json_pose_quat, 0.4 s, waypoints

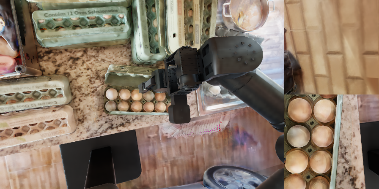R 270 -258 87, -22 10 -97, 13 99 8, 48. L 488 322 287, 92 -30 -25, -31 -95 -1, 95. Camera 307 -89 694, -7 -22 -97, -14 -96 23
{"right": {"position": [0.270, -0.258, 0.087], "rotation": [0.111, -0.058, -0.991, -0.045], "gripper": 0.048}, "left": {"position": [0.488, 0.322, 0.287], "rotation": [0.090, 0.782, -0.128, 0.604], "gripper": 0.095}}

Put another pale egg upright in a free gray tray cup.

{"right": {"position": [0.277, -0.144, 0.083], "rotation": [0.029, 0.222, -0.975, -0.015], "gripper": 0.047}}
